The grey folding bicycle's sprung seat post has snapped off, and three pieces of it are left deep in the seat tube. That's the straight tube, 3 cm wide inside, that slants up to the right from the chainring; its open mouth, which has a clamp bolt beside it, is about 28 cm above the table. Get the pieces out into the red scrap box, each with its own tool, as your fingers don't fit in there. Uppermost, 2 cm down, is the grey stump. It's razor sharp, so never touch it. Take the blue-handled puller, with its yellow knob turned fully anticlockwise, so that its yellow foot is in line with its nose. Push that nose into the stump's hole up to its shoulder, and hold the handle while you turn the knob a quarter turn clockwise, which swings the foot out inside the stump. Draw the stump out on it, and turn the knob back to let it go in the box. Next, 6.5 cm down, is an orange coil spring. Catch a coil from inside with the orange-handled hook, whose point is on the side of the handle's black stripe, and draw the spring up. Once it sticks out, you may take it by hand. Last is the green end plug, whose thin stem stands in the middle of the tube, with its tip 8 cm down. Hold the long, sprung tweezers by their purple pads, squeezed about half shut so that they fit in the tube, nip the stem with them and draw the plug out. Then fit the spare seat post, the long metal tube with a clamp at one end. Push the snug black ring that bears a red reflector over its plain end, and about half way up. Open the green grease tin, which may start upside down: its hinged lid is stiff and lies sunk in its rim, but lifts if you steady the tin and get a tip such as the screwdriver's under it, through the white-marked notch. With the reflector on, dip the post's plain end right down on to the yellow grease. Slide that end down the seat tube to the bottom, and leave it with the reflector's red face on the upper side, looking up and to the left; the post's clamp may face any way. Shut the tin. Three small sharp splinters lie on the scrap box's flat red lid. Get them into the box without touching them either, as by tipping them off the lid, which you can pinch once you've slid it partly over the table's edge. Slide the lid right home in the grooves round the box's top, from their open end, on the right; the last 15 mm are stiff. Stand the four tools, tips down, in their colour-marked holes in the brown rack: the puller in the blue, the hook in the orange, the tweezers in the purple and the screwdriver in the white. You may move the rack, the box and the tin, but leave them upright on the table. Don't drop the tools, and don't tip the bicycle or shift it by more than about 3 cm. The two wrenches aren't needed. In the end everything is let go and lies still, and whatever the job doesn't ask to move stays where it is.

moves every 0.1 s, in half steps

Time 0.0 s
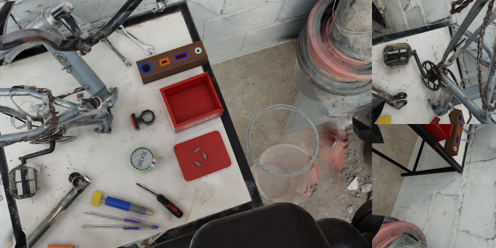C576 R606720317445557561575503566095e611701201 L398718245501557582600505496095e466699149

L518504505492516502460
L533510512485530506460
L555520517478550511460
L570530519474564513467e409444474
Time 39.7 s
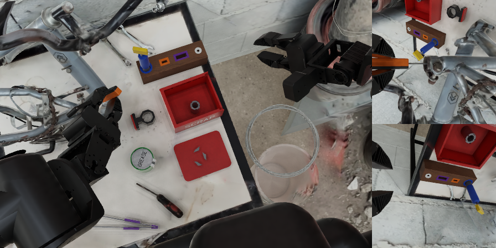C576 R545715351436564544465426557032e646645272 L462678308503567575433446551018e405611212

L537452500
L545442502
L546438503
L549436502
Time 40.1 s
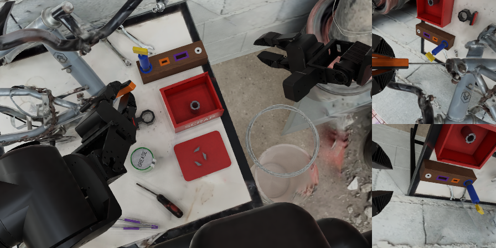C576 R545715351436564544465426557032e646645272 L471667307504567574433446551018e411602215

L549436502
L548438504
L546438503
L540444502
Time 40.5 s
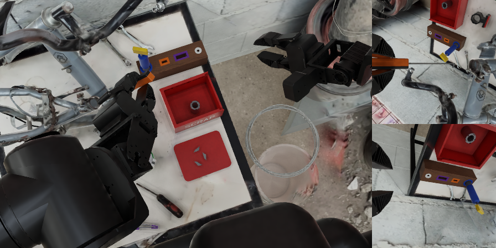C576 R545715351436564544465426557032e646645272 L480656307504567575433446551018e418593217

L536450502
L521472500
L507488499
L501500498
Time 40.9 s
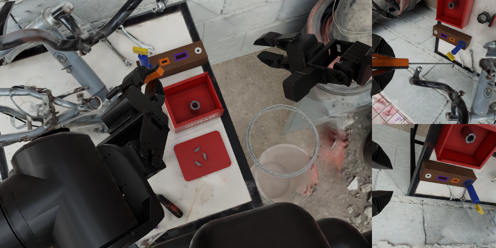C576 R545715351436564544465426557032e646645273 L483651307504566575433446551018e422589217

hold
R479486488493502505500
R458472476487502511500
R425446462482500515500
R408436455478502515500
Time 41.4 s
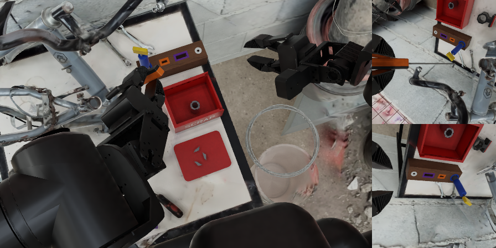C576 R536709346433564538472431567032e644645276 L483651307504566575433446551018e422589217

R394426447474498509500
R397428446473494503500
R396422448472492496500
R398424449471492490500
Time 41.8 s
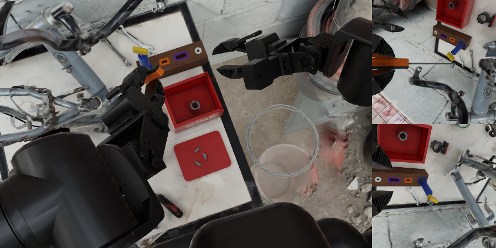C576 R515696334433571520470449580032e634642288 L483651307504566575433446551018e422589217

R399422452477492484500
R409428458480494479500
R430442470487494483500
R452458484491496488500
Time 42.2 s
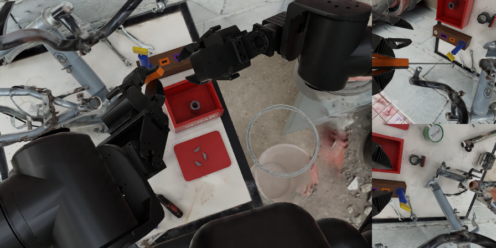C576 R500686325441581507461464585032e617634302 L483651307504566575433446551018e422589217

R479482497494500494500
R492488502
R501496503
R501498503
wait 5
L487520499
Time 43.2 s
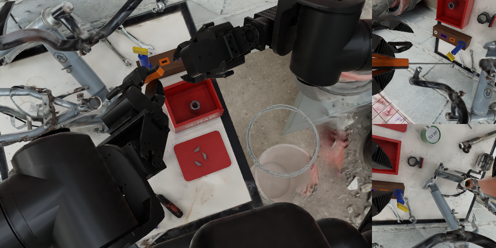C576 R498684325443582505460467586032e613632303 L483651307504566575433446551018e421590217

L471540498
L462558494
L460562493500498500490
L460562493
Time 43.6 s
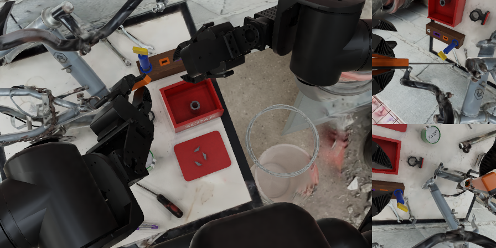C576 R498683325443582505460467586032e613632303 L476661307503565576433445550018e415596216

L460562493
L458558497
L458556497
L460556498
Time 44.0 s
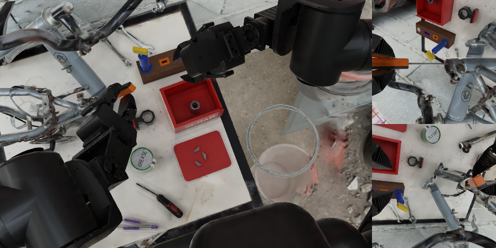C576 R498683325443582505460467586032e613632303 L469670307503565576433444550018e409604214

L461556496
L466548495
L472538496
L478530499
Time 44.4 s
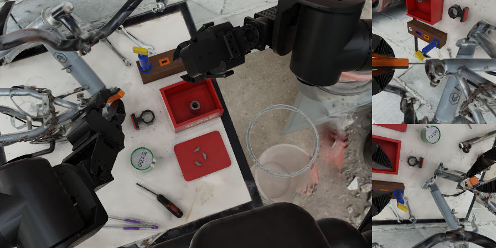C576 R498683325443582505460467586032e613632303 L463678307503565576433445550018e405611212

L480528498
L488518498
L495510497
L494500499
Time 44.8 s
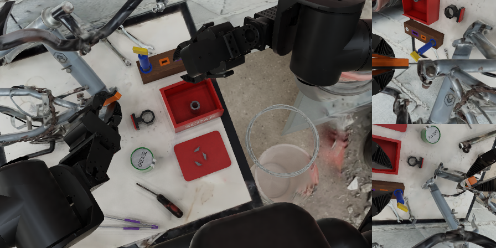C576 R498683325443582505460467586032e613632303 L461682307503565576433445550018e404614211

L489496499
L487494499
L487492499
L491494500
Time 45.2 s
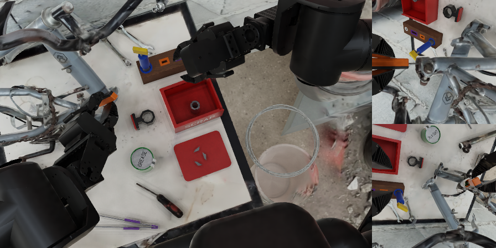C576 R498683325443582505460467586032e613632303 L459681306503566575433445550018e403615209

L495496502
L495502502
L493504501
L491508500
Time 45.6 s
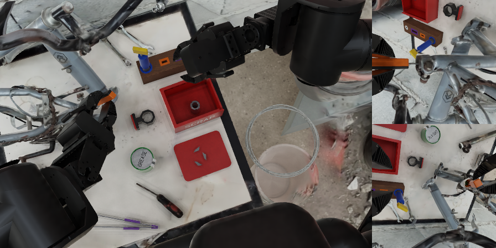C576 R498683325443582505460467586032e613632303 L458680306503565576433445550018e403615208

L492510498
L494508499
L497506498
L498504499
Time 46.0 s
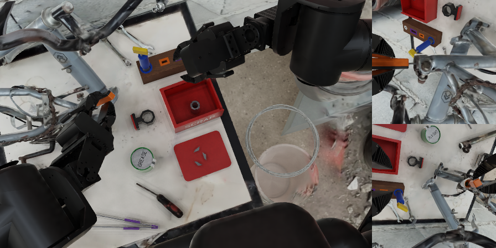C576 R498683325443582505460467586032e613632303 L458681306503565576433445550018e402615208

L498504499
L498504499
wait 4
L500498500
L504496500501498498490
L508492502
L510488503
L512482507
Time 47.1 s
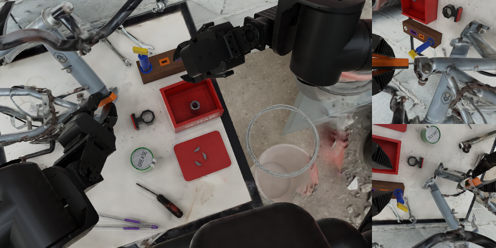C576 R498683325443582505460467586032e613632303 L458681306503566575432446550018e403615209

L513480510
L518472508
L525466505
L529460505
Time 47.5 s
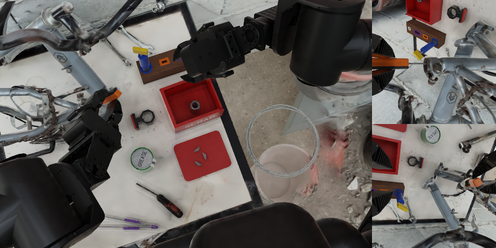C576 R498683325443582505460467586032e613632303 L462677306503566575432446550018e405611211

L529460505
L527460506
L527462506
L518474505
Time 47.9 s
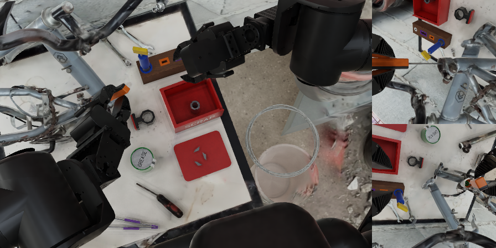C576 R498683325443582505460467586032e613632303 L466671307503566575432446550018e408606213

L507486504
L502492504
L502492504
L503492502
L503494502
